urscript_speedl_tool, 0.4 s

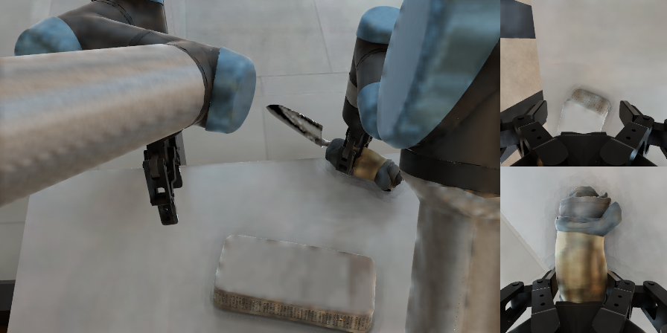R 191 718 613, 0 100 -1, -52 -1 -85, 47. L -108 582 423, 11 93 -35, -5 36 93, 85. Camera 746, 0 77 64, 100 0 0

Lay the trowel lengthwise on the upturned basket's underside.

speedl(in_tool([0.016, 0.092, -0.140, 0.00, 0.00, -0.12]), a=5) # right
rq_move(235) # right
speedl(in_tool([0.000, 0.000, 0.000, 0.00, 0.00, 0.00]), a=5) # left
rq_move(0) # left
